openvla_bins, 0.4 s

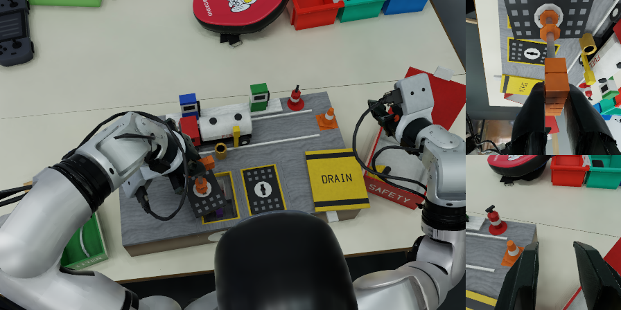R 266 -98 799, -31 -56 77, 94 -30 16, 28. L -54 18 701, 42 23 88, -41 -82 41, 13. Camera 849, 0 -47 -88

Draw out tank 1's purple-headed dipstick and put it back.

128 128 128 128 128 128 92 103 137 119 128 100 75 0
